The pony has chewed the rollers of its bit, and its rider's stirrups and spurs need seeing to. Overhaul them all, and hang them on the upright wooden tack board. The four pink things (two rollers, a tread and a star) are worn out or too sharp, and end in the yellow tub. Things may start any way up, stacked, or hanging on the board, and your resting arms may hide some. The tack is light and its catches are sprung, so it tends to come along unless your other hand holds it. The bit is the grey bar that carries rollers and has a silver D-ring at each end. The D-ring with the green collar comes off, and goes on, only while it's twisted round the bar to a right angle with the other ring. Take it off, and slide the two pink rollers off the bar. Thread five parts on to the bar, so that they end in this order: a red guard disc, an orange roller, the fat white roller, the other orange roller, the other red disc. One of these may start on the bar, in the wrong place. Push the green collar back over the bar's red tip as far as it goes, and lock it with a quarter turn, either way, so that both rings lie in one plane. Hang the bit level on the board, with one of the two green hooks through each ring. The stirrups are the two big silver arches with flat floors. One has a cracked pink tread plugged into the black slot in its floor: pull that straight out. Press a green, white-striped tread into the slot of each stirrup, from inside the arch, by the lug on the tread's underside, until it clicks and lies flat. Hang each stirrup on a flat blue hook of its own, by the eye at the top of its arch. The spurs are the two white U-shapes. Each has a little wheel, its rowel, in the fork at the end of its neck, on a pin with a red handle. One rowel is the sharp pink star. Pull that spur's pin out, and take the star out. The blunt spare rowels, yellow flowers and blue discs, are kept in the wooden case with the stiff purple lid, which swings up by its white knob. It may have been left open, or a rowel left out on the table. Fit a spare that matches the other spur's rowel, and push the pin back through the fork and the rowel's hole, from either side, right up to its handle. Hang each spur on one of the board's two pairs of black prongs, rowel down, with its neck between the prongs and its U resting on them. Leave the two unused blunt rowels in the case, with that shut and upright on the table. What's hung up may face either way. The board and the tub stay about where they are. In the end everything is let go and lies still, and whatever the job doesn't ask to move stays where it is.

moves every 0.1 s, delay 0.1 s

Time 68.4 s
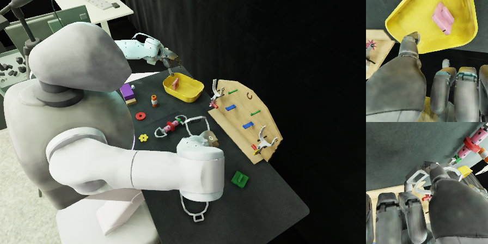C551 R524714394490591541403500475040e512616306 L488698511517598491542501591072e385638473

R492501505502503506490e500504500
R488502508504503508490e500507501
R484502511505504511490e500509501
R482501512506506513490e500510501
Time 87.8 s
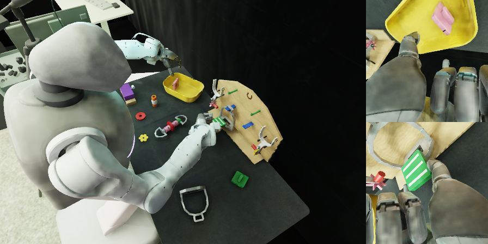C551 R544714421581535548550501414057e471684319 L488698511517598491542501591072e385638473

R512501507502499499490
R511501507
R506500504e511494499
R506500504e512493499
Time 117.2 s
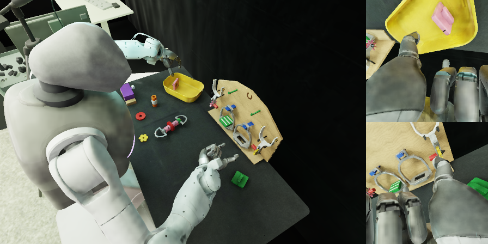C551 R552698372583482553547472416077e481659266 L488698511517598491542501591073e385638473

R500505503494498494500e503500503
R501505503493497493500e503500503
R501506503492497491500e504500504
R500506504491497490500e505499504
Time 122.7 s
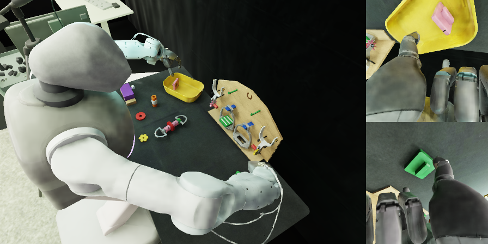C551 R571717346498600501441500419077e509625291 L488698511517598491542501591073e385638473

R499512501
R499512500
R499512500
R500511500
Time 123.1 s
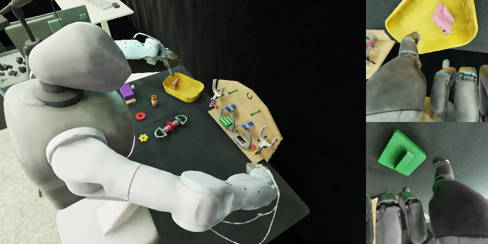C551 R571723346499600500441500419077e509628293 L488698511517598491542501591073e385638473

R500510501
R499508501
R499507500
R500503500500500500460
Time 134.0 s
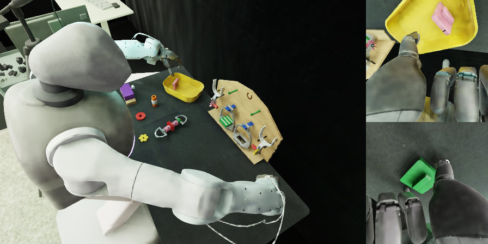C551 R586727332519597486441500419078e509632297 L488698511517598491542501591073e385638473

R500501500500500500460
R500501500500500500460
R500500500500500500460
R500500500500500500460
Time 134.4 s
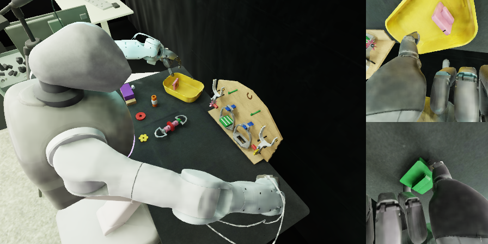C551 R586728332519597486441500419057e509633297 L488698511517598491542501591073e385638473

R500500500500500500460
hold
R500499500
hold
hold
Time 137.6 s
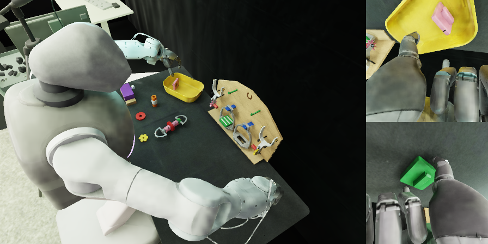C551 R585727332500600499404500473075e507631289 L488698511517598491542501591073e385638473

R501499498511500503500
R501498499510500503500
R501498499510500503500
R500499499511500503500
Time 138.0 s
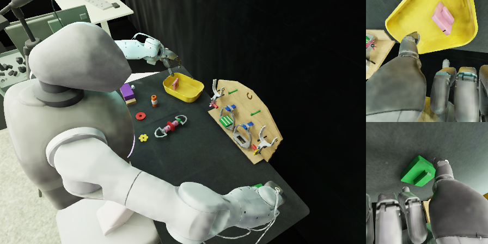C551 R585726331495599515404499473075e506634287 L488698511517598491542501591073e385638473

R500499499511500503500
R500500500506500501500
R500500500
hold
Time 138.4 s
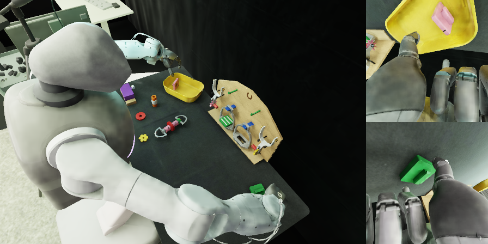C551 R585726331492596526404499473076e506637288 L488698511517598491542501591073e385638473

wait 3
R500502500
R500503500500499500500
R500502500
R500503500
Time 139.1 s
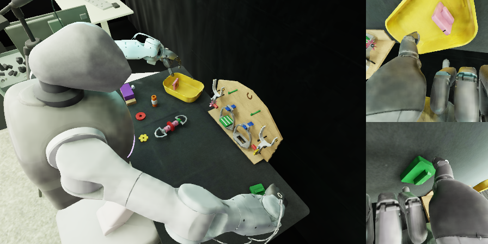C551 R585726331492596526404500472076e506638288 L488698511517598491542501591073e385638473

R499504501
R499504502
R500503501
R499502501
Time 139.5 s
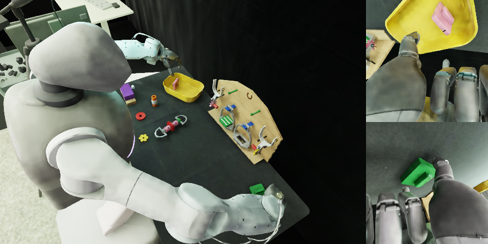C551 R585728331492596526404500472076e506639289 L488698511517598491542501591073e385638473

R499502501
R500502500
R500502500
hold
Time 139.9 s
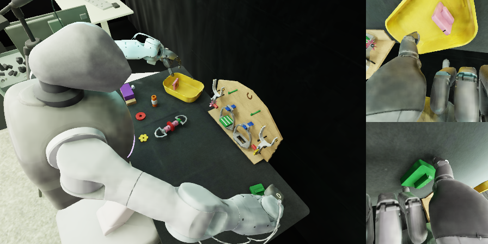C551 R585729331492596526404500472076e506639290 L488698511517598491542501591073e385638473

R500501501
R500502500
hold
R500500500
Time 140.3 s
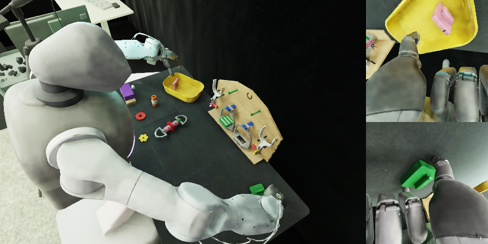C551 R585729331492596527404500472076e506640290 L488698511517598491542501591073e385638473

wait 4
R500499500
R500499500500500500460
R500500499500500500460
R500500499500500500460
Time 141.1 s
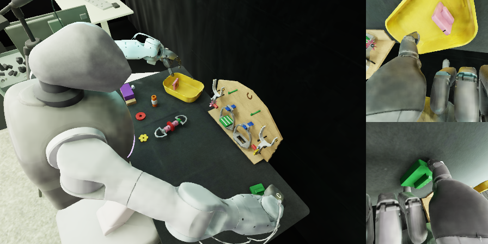C551 R585729331492596527404500472058e506640290 L488698511517598491542501591073e385638473

R500500500500500500460
R499500500500500500460
R499498500
R500496499
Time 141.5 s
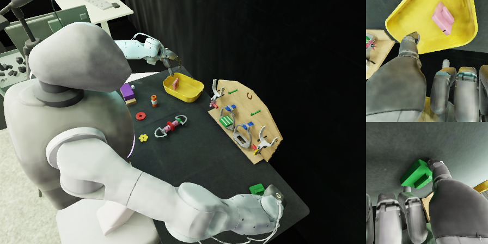C551 R585728331492596527404500472058e506639289 L488698511517598491542501591073e385638473

R501497499
hold
hold
hold
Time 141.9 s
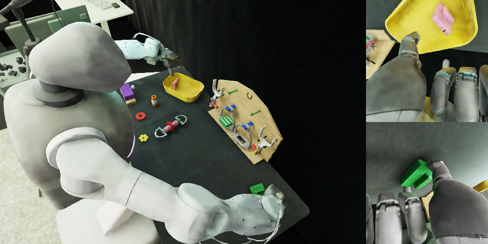C551 R585728331492596527404500472058e506638289 L488698511517598491542501591073e385638473

hold
R500496501492500498490
R500491502484500495490
R502487502483500494490
R502489501483500494490
R502491502484500494490
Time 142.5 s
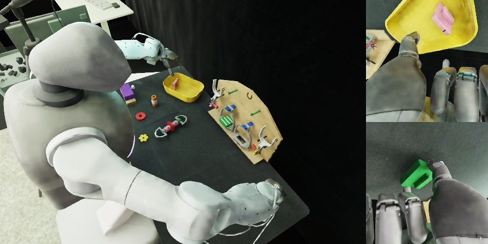C551 R585724332499600504404500472058e507630287 L488698511517598491542501591073e385638473

R501491503484499495490
R501492503483499495490
R502492503483500494490
R501493503483500494490
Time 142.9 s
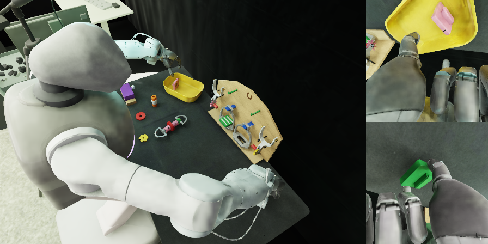C551 R586721332507597478404501471058e509625291 L488698511517598491542501591073e385638473

R501494503483500494490
R501495503483500495490
R501495503483499495490
R501496504483499494490
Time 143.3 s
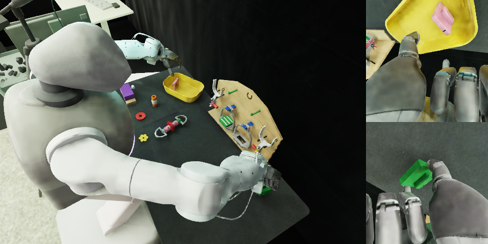C551 R586718333515587453404501471058e511623299 L488698511517598491542501591073e385638473

R501497504483500494490
R500498503482500495490
R500499504482499495490
R500500504483499494490
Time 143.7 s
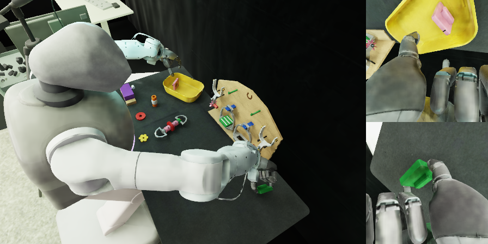C551 R586717334522570432404501471058e511625310 L488698511517598491542501591073e385638473

R500501504483499494490
R500502504483500494490
R500502504483500494490
R500503503484499495490
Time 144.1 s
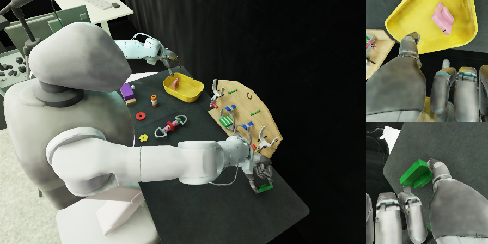C551 R587717335527547416405502470058e510632322 L488698511517598491542501591073e385638473

R500503503485499496490
R500502503489500497490
R499502502496500499490
hold
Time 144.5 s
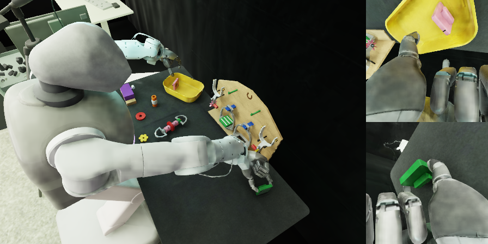C551 R587718337530529409405501469058e506640331 L488698511517598491542501591073e385638473

hold
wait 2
R500502500501500500490
R500503500503500500490
R500504500503500501490
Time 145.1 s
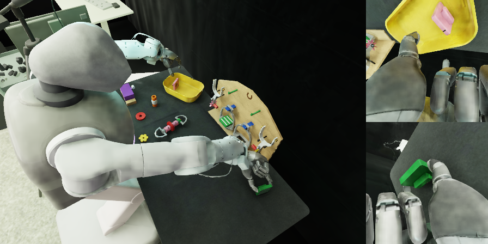C551 R587719336530530409405501469058e506640331 L488698511517598491542501591073e385638473

R500503499503500501490
R500502500502500500526
R500501500501501500526
R499501500501500501518
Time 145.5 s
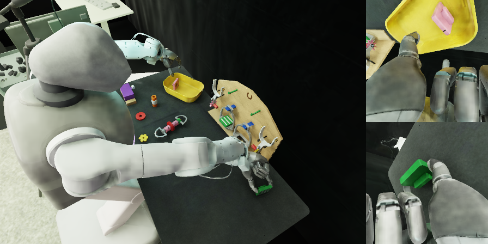C551 R587719336530533410405502469067e506640330 L488698511517598491542501591073e385638473

hold
hold
hold
hold
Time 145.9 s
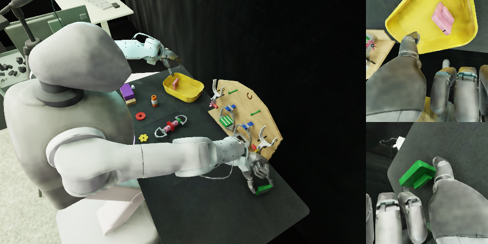C551 R587719336529534411405501469077e507638329 L488698511517598491542501591073e385638473

R500500499506500502500
R501500498512500504500
R502498497515501505500
R501499497516501505500
R502498496516500505500
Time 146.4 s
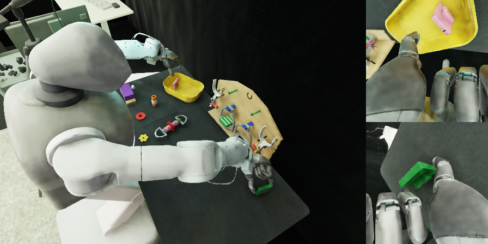C551 R587719336527552419405501469077e510632321 L488698511517598491542501591073e385638473

R501498497516500506500
R501498497516500505500
R501499497517500505500
R501499497517500506500
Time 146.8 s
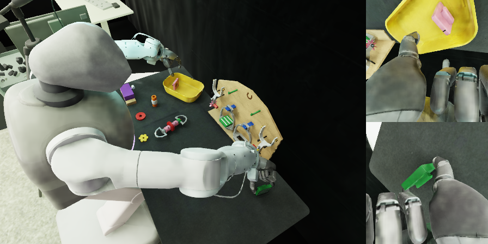C551 R587719335522572435405501469077e511626310 L488698511517598491542501591073e385638473

R501499497516501506500
R501500497516501505500
R501500497516500505500
R500500497516500506500
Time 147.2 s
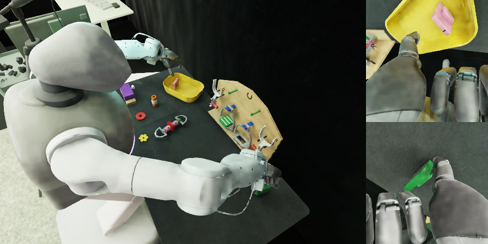C551 R588719334515588455405501469077e511624300 L488698511517598491542501591073e385638473

R500499498516500506500
R501500498516500505500
R501500497516500505500
R500500497516500506500
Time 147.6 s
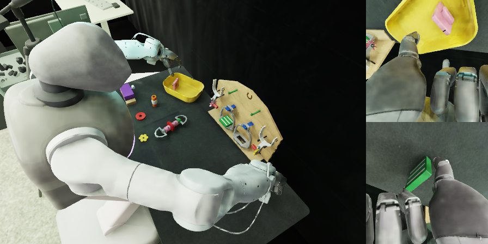C551 R588719333507597479405500469077e509625292 L488698511517598491542501591073e385638473

R501501498516501506500
R501501498516501505500
R500500498516500505500
R500501498516500506500
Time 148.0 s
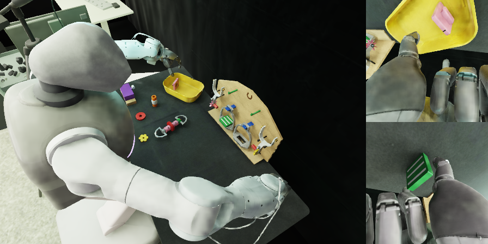C551 R588719333499600504405500469077e508628289 L488698511517598491542501591073e385638473

R500501499516500505500
R500501500509500503500
hold
hold
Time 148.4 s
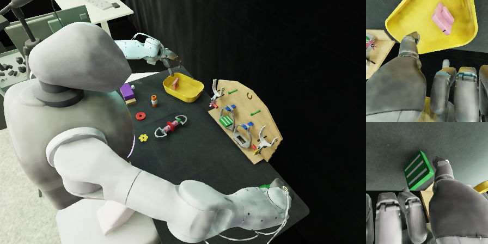C551 R588719332493597521405500469077e507633288 L488698511517598491542501591073e385638473

hold
hold
R500501500501500500500
R500502501503500501500
R500502501504500501500
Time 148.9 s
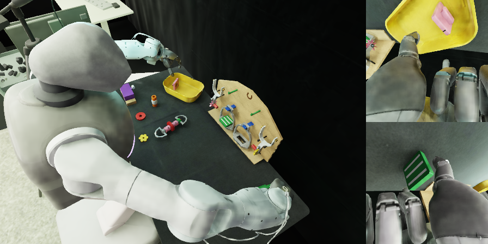C551 R588719332492597523405500469077e507634289 L488698511517598491542501591073e385638473

R500502501503499501500
R500501501502499500460
R500501501501500500460
R500500500500500500460
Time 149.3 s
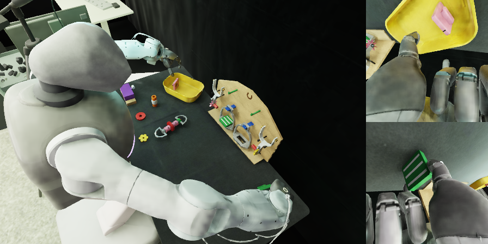C551 R588720333491596527405500468057e507636290 L488698511517598491542501591073e385638473

R500500500499500500460
R500500500499500500460
R499494499
R499487498
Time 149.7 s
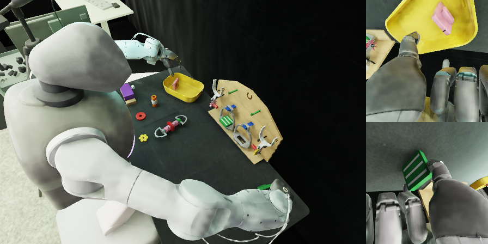C551 R588719333491596526405500468057e507635289 L488698511517598491542501591073e385638473

R497478496
R494472494
R493467492
R492465492
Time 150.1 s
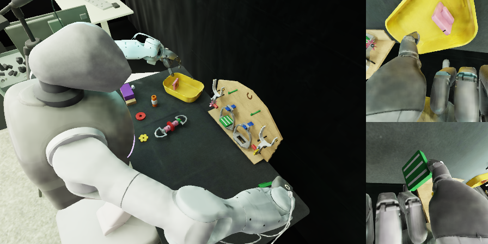C551 R586709332491596526405499468057e505628282 L488698511517598491542501591073e385638473

R496480495
R500496498
hold
hold
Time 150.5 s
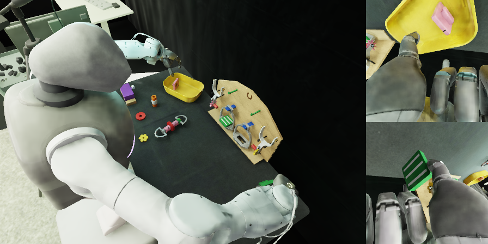C551 R584702330491596526405500468057e503623276 L488698511517598491542501591073e385638473

R498501504501499499490e500500501
R494503517502497498490e502498505
R489505533503494497490e506496511
R483506545504492496490e508494516
R477508551505491496490e509491520
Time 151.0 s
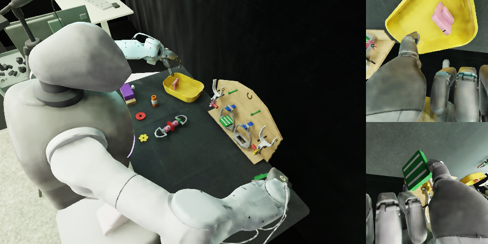C551 R580704340492595529408504462057e505622280 L488698511517598491542501591073e385638473

R471509551505491495490e509489523
R467509547505491495490e509486524
R467508538505493495490e508484526
R469507528504495495490e506482527
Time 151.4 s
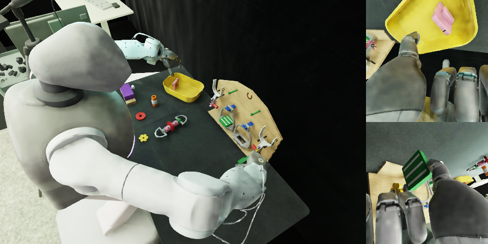C551 R567708361495593536414514451057e508616289 L488698511517598491542501591073e385638473

R473505516503497495490e504481526
R478503505502500495490e502480525
R485501497501502495490e501481523
R491499491500502494490e499483520
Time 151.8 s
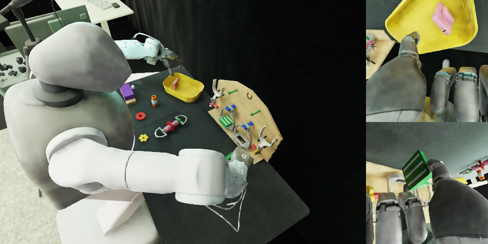C551 R556711367501592539416522450057e510609300 L488698511517598491542501591073e385638473

R495497488499502494490e499485516
R499496490499503495490e498488511
R501496494500502497490e499493506
R500498498e499497502
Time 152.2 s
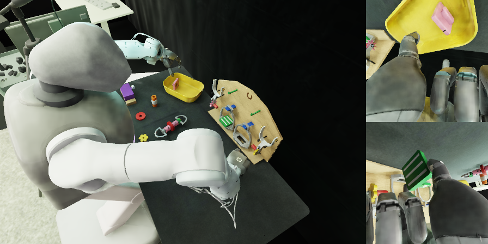C551 R554710362509592538417528452057e510603306 L488698511517598491542501591073e385638473

hold
hold
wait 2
R500500501e500500500
R499500505502501501490e500502501
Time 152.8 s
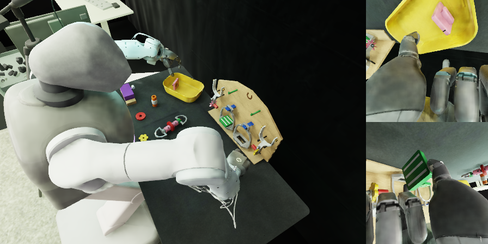C551 R554709362510592538417528453057e510603307 L488698511517598491542501591073e385638473

R498501512504503503490e501505501
R497502517505505504490e502507502
R495503521506506506490e502510503
R493504526508507508490e502512503
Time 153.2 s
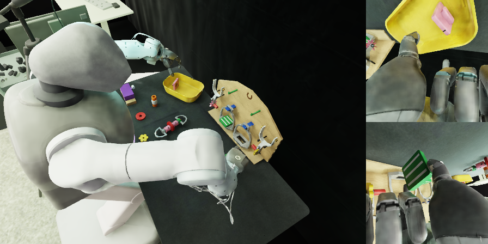C551 R553710368508589544413527459057e510605308 L488698511517598491542501591073e385638473

R492504529510509509490e503515503
R491503532511510511490e502516504
R490503533512511513490e502518504
R488503535513512514490e502520504
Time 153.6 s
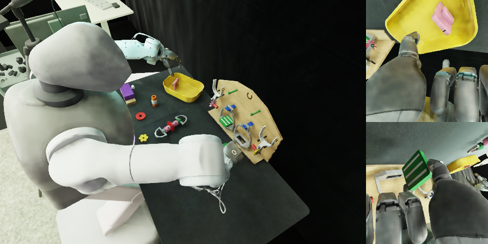C551 R549711382502582557405518477057e511612309 L488698511517598491542501591073e385638473

R488503535513514516490e501522504
R488502535513515519490e500523503
R487502534514516521490e500524503
R487502532515517522490e499526503
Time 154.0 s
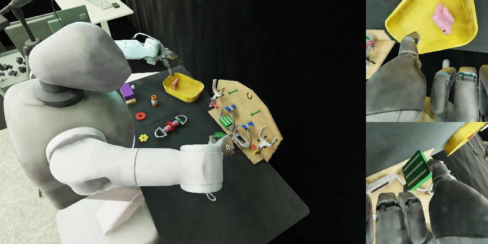C551 R544712398497568573400495500057e512621311 L488698511517598491542501591073e385638473

R487502530515518524490e497527502
R488501528515519526490e496527501
R488501525515519528490e495527500
R489501522515519530490e494528499
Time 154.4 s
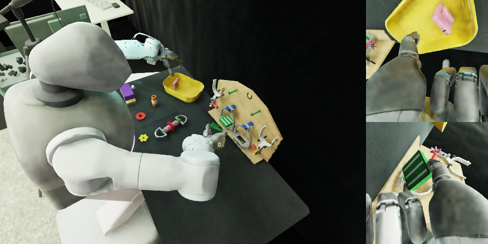C551 R539712411498547588413455522057e510633311 L488698511517598491542501591073e385638473

R491501519516520531490e493528498
R493501516516520532490e491528498
R494501514515520532490e490527497
R496501510515520533490e489526496
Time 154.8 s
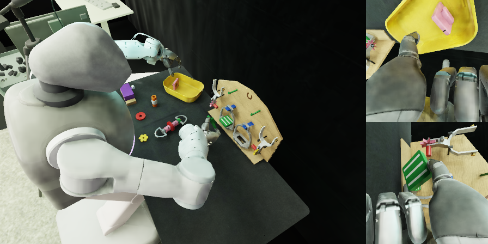C551 R536712419510526596454415527057e507645310 L488698511517598491542501591073e385638473

R498501507516520533490e488526494
R500500504516520533490e487525493
R503500501516520533490e486524492
R506500497517520533490e486522492
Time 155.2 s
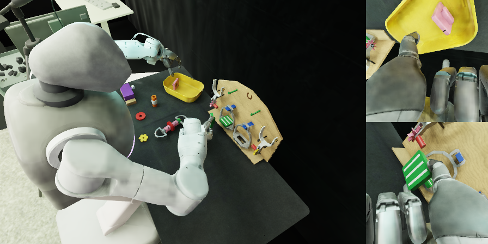C551 R535712421530512594510401510057e502656308 L488698511517598491542501591073e385638473

R507500494517520532490e485521491
R511500490516519530490e485520490
R513500487516519529490e484518490
R515500485516519527490e484517490
